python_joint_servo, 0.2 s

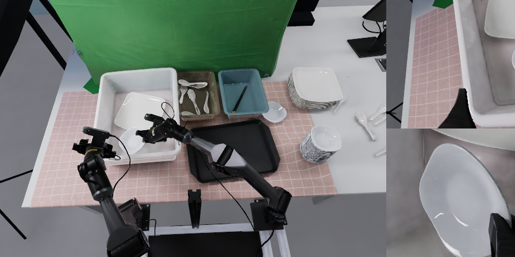R joints 56 146 -140 13 52 53, 321 255 99, 16 59 -79, 2 -80 -60, 4. L joints 28 47 -46 -5 44 46, 231 407 262, 68 32 -66, -6 -87 -48, 60. Camera -159 36 1055, 48 -1 -87, -4 -100 -1
right.servo_j([0.974, 2.540, -2.448, 0.229, 0.913, 0.929])
right.gripper.move(0.004)
left.servo_j([0.489, 0.829, -0.806, -0.095, 0.771, 0.801])
left.gripper.move(0.060)

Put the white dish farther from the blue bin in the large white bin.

right.servo_j([0.981, 2.621, -2.464, 0.230, 0.845, 0.927])
right.gripper.move(0.000)
left.gripper.move(0.059)
